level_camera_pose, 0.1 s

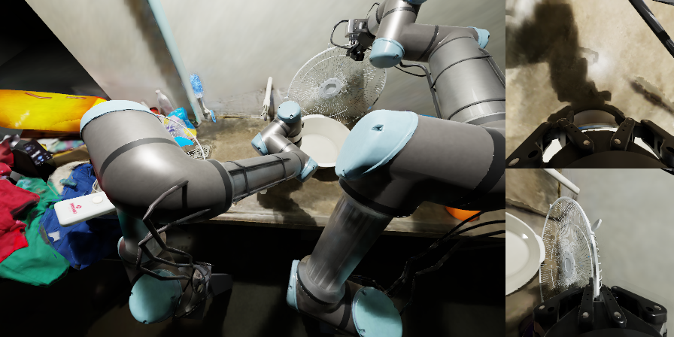R 378 380 766, 0 77 64, 5 -64 77, 9. L 166 687 479, 22 97 12, -49 0 87, 87. Camera 772, -4 86 51, 100 5 0
R594595441500577564505436577009 L542672370522597512451500587087

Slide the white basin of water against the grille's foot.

R594595441500577564505436577000 L546672372522597512452500587087
